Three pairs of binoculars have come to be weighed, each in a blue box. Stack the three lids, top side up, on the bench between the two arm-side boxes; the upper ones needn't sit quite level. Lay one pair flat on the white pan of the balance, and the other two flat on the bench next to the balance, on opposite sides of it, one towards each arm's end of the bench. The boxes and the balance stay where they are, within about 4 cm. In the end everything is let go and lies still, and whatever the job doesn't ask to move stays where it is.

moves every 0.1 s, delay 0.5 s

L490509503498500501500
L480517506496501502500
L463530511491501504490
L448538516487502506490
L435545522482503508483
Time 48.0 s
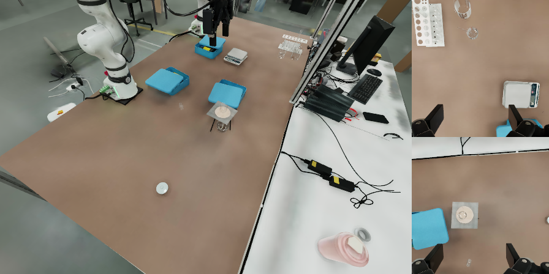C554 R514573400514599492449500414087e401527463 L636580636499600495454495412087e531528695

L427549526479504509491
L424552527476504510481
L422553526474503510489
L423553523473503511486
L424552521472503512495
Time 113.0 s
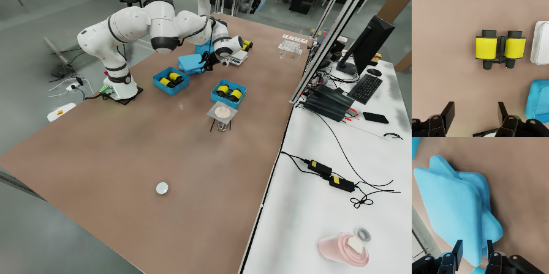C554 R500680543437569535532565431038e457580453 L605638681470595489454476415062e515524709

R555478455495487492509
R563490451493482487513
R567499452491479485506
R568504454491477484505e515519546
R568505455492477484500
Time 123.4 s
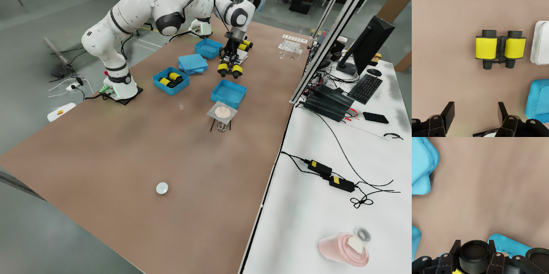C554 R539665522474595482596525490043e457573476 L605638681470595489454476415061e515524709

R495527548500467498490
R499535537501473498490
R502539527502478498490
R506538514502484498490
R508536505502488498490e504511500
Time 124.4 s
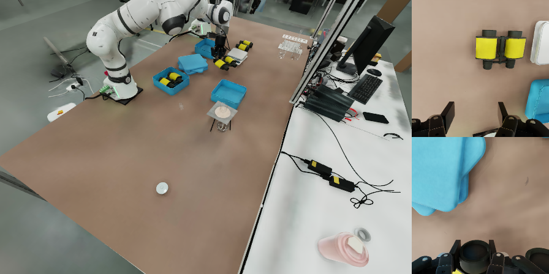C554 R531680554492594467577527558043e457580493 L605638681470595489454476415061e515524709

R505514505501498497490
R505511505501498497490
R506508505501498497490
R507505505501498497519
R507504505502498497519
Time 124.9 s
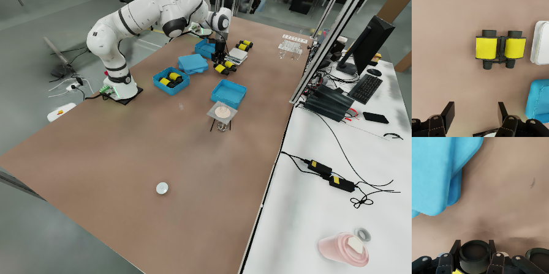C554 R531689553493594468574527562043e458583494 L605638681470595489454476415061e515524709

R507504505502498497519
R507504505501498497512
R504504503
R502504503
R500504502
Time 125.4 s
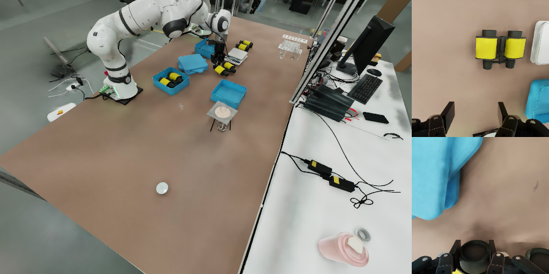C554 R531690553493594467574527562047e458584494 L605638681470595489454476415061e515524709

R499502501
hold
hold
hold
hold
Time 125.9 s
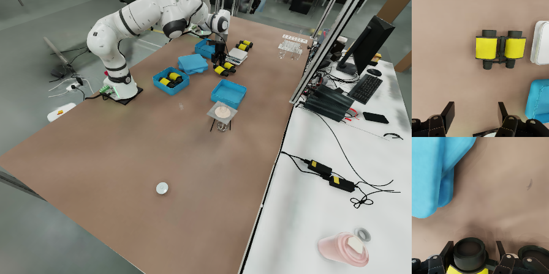C554 R533691554496595468573524563062e458584494 L605638681470595489454476415061e515524709

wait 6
R499493502 L490501490
R499486505 L480503480
R499478508 L463506463
R500471508 L450507450499499498500
R501460506 L441508440498499496500
R500450504 L436508435497498495500
R500433502498502501500 L434509435496498495500
R499420500498502501500 L434509437496497495500
R495415483498505502500 L435510438496497495500
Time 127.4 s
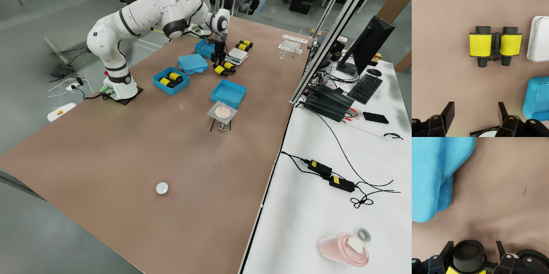C554 R533690557496595470573523564062e458584494 L599639676468594491453476415061e513524709

R491415466498507502500 L436510438495497495500
R486429442498510503500 L437510438495497495495
R482444424498512503500 L438510438495497496495
R477459412498514503500e470438446 L438510439496497496494
R473468407497515503500e464439448 L439510439496497496500
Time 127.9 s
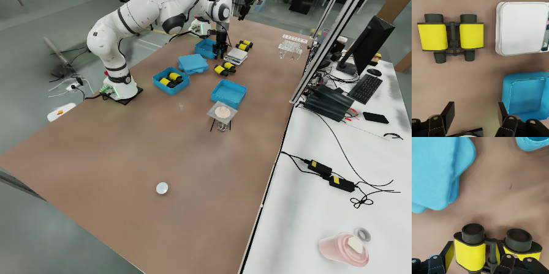C554 R534672559498595470575521563062e456578494 L576642652470595492450477417061e502524711

R471472409497516501500 L440510438496498496500
R471472411497517500500 L440510438496498496500
R471472412497518499500 L441512437496498497500
R471471414498519499500 L441514435496497498500
R472471415498519499500 L441514433496497498500
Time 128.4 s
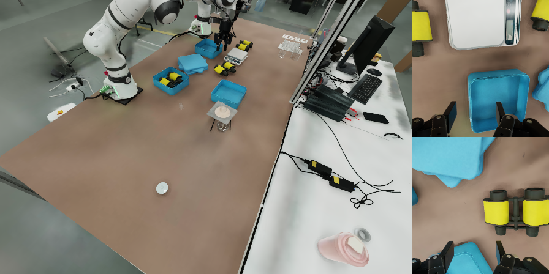C554 R534650539492596472582522553062e451563481 L552646629474596489448477418056e495524713

R472471416498519499500 L440513430496497499500
R473471417498518500500 L439513428496498500500
R474471418499517500500 L439514427497498500500
R475472422499515500500 L440515427497498500500
R477472424500513500500 L440515426497498500500
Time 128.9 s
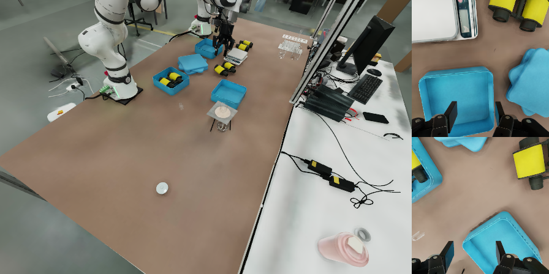C554 R529641505485595473590524535062e439548465 L529649607480597487444478420055e495524709

R479475433500511500500 L439515425497498501500
R481477441500509500500e470482510 L437516424497498501500
R483480452500507500500e476485512 L436516424497498502500
R484482460500505499500 L435517423497498502500
R486483469500504499500 L435518424498498502500
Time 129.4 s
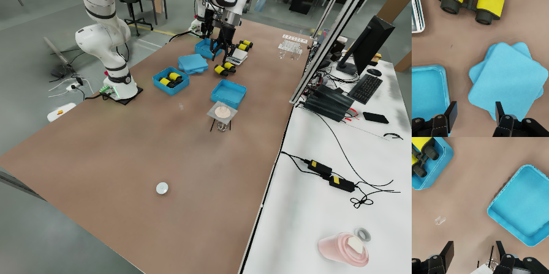C554 R523632473480595476596524514062e425538458 L506653585485598484442478421055e500525695

R487484473500504499500 L437518423498498502500
R489488483 L437519424498498501500
R491491492 L439520426
R492493499 L439520426500498500500
R493494501 L439520426500498499500
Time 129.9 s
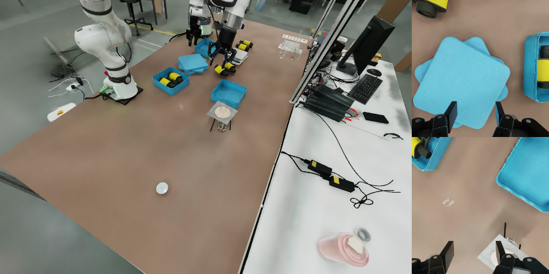C554 R519626451477595478597524504062e419535457 L482656562489597481440478423055e509530674

R493494501 L441521427
R493494501 L443522428500498499500
R494494500 L451525434
R496495500 L458528439500498499500
R498497500 L470534451
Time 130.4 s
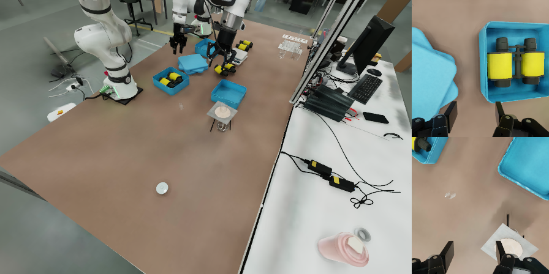C554 R518625445477595477597524501062e416533458 L456660536488597477439475425055e505546650

L479538460
L488538470
R501502501 L493536476
R501502501 L497526483
R502501501 L498516488
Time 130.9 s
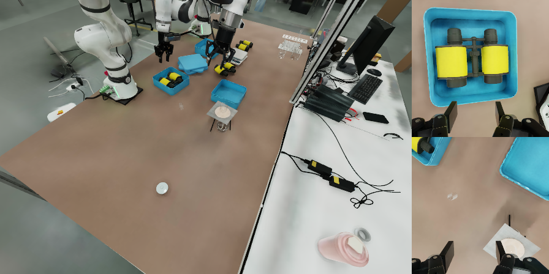C554 R516622445477595478597523501062e415532459 L437665516489597477438476425055e494565636

R502501501 L499509492
R502501501 L500505494
R502501501 L500504496
R502501501 L500505497
R502501500 L500505498
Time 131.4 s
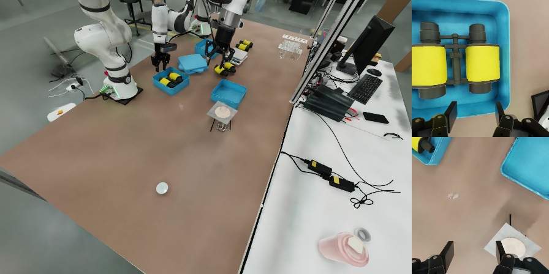C554 R516623445477595478597524501062e414532460 L434675510489597477439476424055e489578630

L500504499
L500502500
hold
hold
R502499500
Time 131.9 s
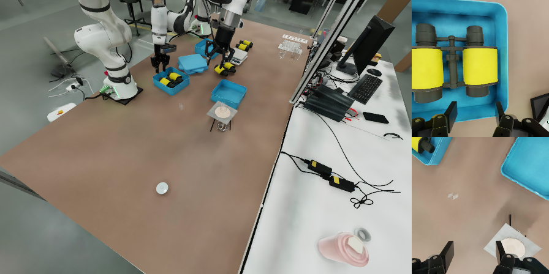C554 R516623446477595478597524501062e414532460 L434676509490597477439476424055e488581629

R501498500
hold
hold
hold
hold
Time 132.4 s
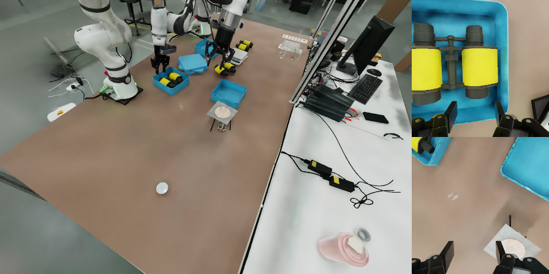C554 R516623446477595478597524501062e414532460 L434677508490597477440476424055e488582629

hold
L500502502
L500505502
L500510501
L499515499
L499519498
L498520496
L497520493
L496519490
L498519487
L499519485
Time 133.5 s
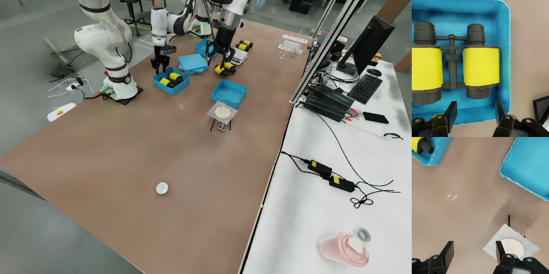C554 R516623446478595479597523501062e415532460 L434679509491597478440477424055e488583629

L501519484
L502518484
L501516487
L500514489
L499511492
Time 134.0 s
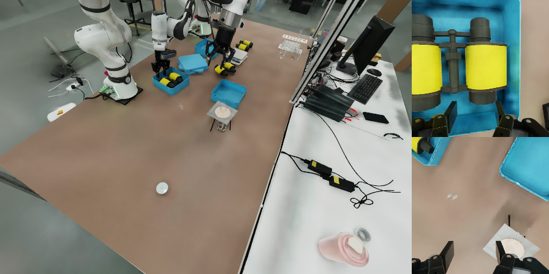C554 R516623446477595479597523501062e415532460 L434685509491597479440478423055e487587628

L499508493
L499505494
L500503495
L500503495499503500460
L500502496499503500460
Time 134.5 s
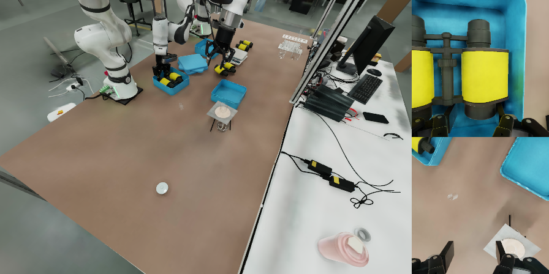C554 R516623446477595479597524501062e415532460 L435690506491597478442477422055e486593627

L500502497499502500460
L500501498500501500460
L500497499500501500460
L500494499500501500460
L500489499
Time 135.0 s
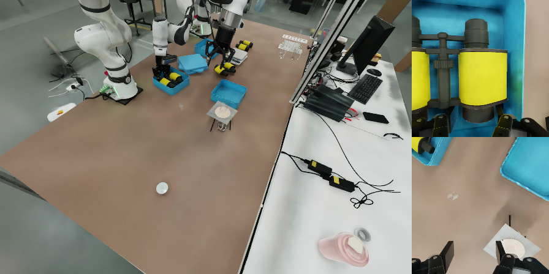C554 R516623446477595479597524501062e415532460 L434691505491597477441476423048e485595627

L500484499
L500479500
L499475501
L499471503
L499468504
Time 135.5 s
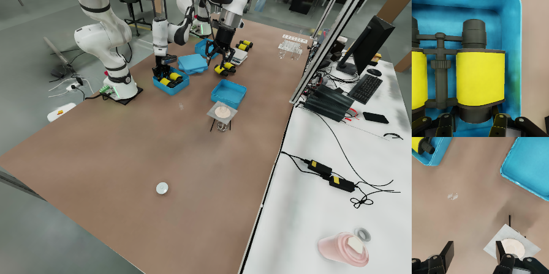C554 R516623446477595479597524501062e415532460 L435690504491597477440476424043e485596627

L499464505
L499460506
L498455508
L498451509
L498452510
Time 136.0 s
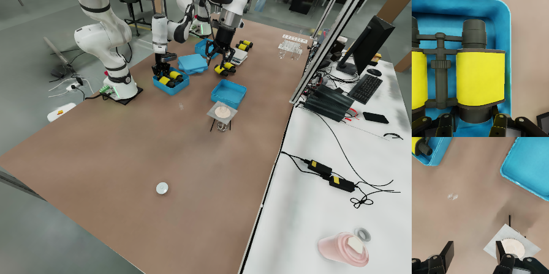C554 R516623446477595479597524501062e415532460 L435686503491597476440475424043e485594627

L498455510502500502490
L498468511503500502490
L498481511503500502490
L497490511503501503490
L496495510502501503490
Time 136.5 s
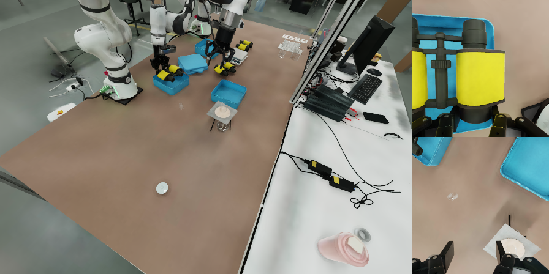C554 R516623446477595478597524501062e415532460 L435673501492596475440475424043e485589628

L496495510502501503490
L497495509502501503490
L498495508
L500496507
L501500506
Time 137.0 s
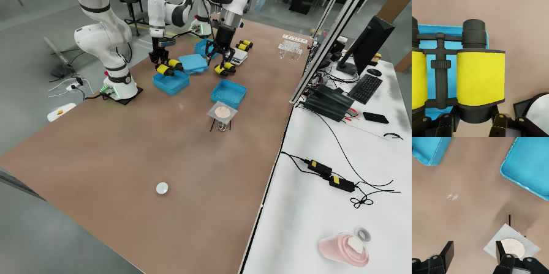C554 R516623446477595478597524501062e415532460 L435664502493597475440476424043e485585629

L500503504
L499504502
L498504499
L498502498
L499500497
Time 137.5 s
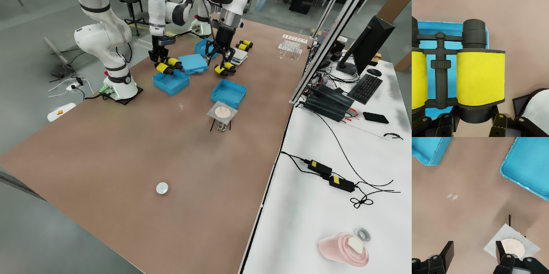C554 R516623446477595478597524501062e415532460 L435662503491597476440476424043e486582630

L499499497
L500499497
L500500498
L500500498
L500500498
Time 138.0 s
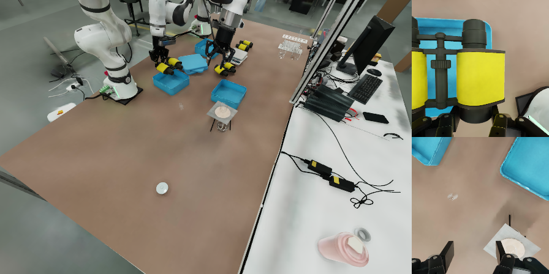C554 R516623446477595478597524501062e415532460 L435663505490597477440476424043e487581630

L500500498
L500500498
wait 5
L510502508
L521501516
L539501531
L554498547501499499490
L566495562
L572493573
L575492581502499498490
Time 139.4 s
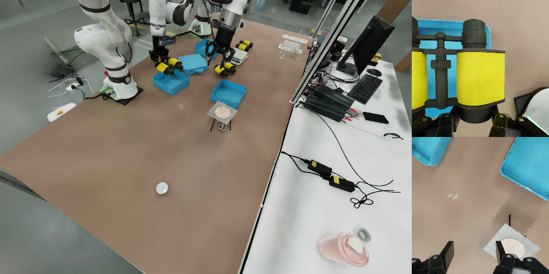C554 R516623446477595478597524501062e415532460 L436663504490597476440475424043e489578631

L575493585502499498490
L573494586
L572495586
L571495584501499498490
L570494582
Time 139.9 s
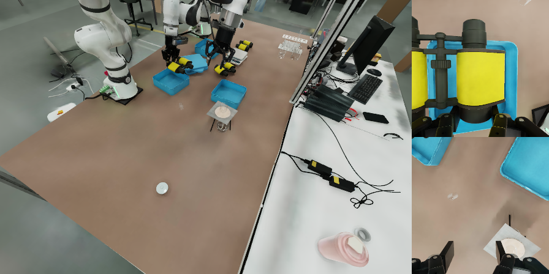C554 R516623446477595478597524501062e415532460 L454664512489596475442473423043e500564636

L569494580
L568493579500499498490
L567493577
L567493576500499498490
L567493575499499498490
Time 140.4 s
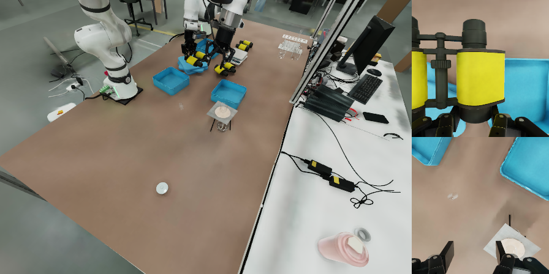C554 R516623446477595478597524501062e415532460 L484664536490597476444475421043e513544653

L567493573499498497490
L567494573499498496490
L566494572500499496490
L565493571500499496490
L564493569500499496490
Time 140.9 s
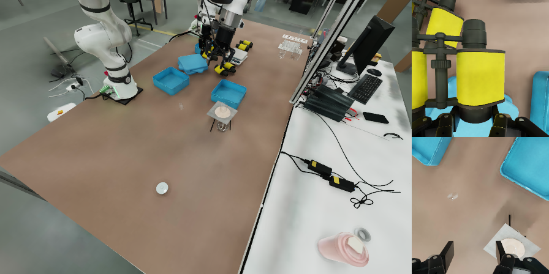C554 R516623446477595478597524501062e415532460 L508664556489597477445475420043e517534668

L563494568500499497490
L562496568
L554501562
L546506556
L531514544
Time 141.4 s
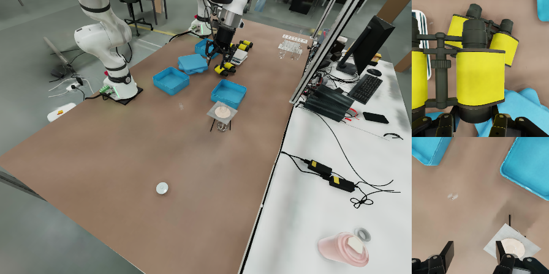C554 R516623446477595478597524501062e415532460 L534663577490596476448474419043e516528682

L520521535501500500490
L508526523
L502530515
L499529509
L498527507
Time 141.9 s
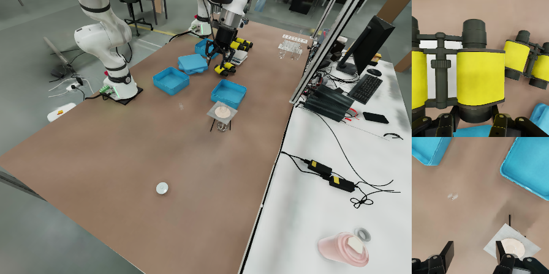C554 R516623446477595478597524501062e415532460 L559665596493596475448475418043e515526689

L498523505
L498519504
L498515503
L498512503
L498508502
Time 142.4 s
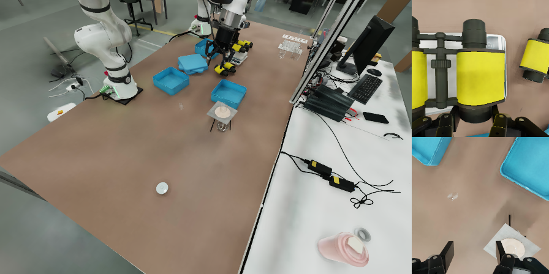C554 R516623446477595478597524501062e415532460 L562673602492597475449475418043e520527686

L498504501
L498502501500500499518
L498500501500500499518
L498500501500500499518
L497501501500500499513
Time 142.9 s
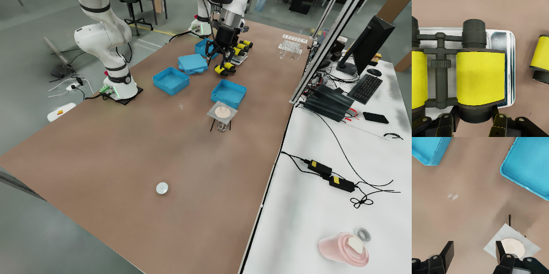C554 R516623446477595478597524501062e415532460 L563680603492597476449475418043e525529682

L497501502
L497501503
L497502504
L497502504
L498501503
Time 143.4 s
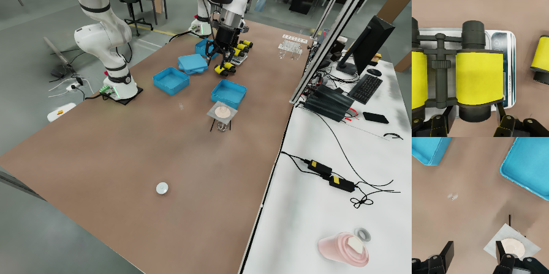C554 R516623446477595478597524501062e415532460 L563680603492597475448475418059e525530682

L499500502
hold
hold
hold
hold
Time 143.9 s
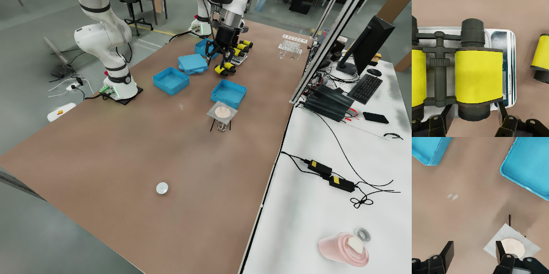C554 R516623446477595478597524501062e415532460 L562680603493597476448475418061e525530682

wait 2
L500492502
L500485504
L500479506
L499474508
L497469511
L497465513
L499455514
L500446514
L502441514
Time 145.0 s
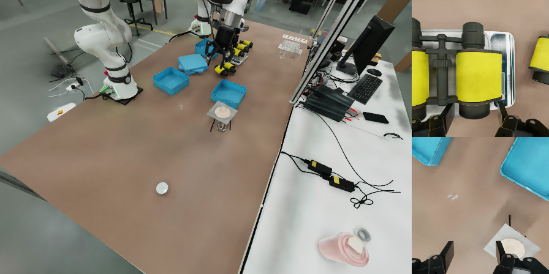C554 R516623446477595478597524501062e415532460 L563678603494597475448475418061e523529684

L503438515
L504444515
L505451514503501500500
L504468512503501500500
L504482510503500500500
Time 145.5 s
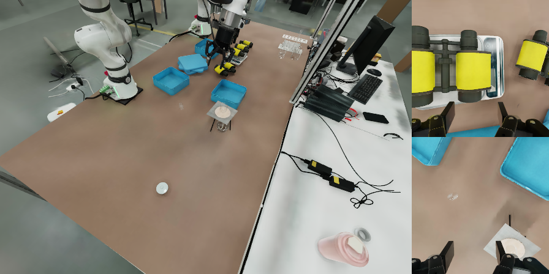C554 R516623446477595478597524501062e415532460 L562665604493596474448474418061e513525692

L504493509504500501500
L504499509504500501500
L505500509504500501500
L505500508504500501500
L505499506503500501500
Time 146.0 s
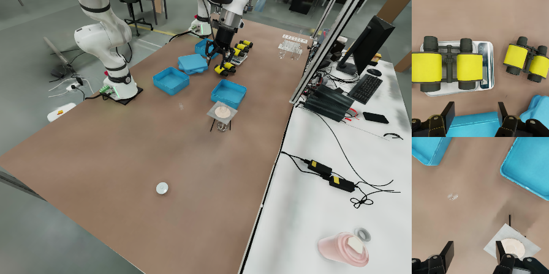C554 R516623446477595478597524501062e415532460 L562647605494596472448473419061e500524703

L503498503
L502498500
hold
hold
hold
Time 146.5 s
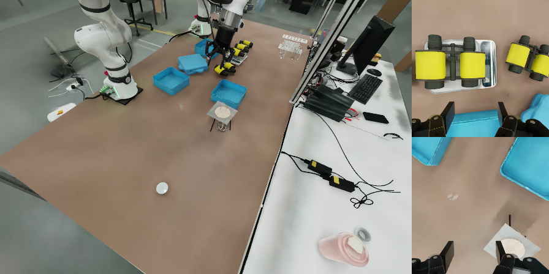C554 R516623446477595478597524501062e415532460 L563646608493597475448475418061e499524704

hold
hold
hold
hold
hold
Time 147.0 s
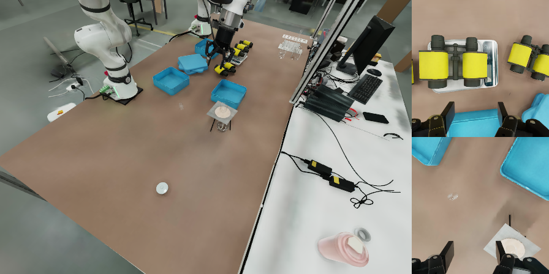C554 R516623446477595478597524501062e415532460 L563646608493597476448476418061e499524704

hold
hold
hold
hold
hold
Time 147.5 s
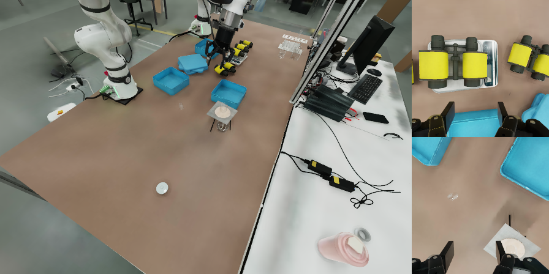C554 R516623446477595478597524501062e415532460 L563646608493597476448476418061e499524704

hold
hold
hold
hold
hold
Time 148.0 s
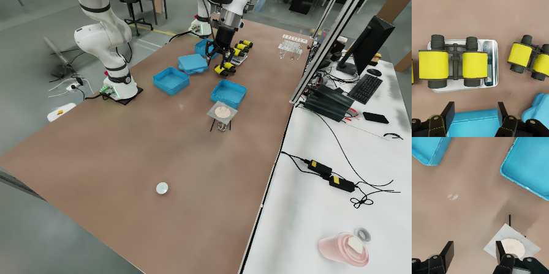C554 R516623446477595478597524501062e415532460 L563646608493597476449476418061e499524704

done
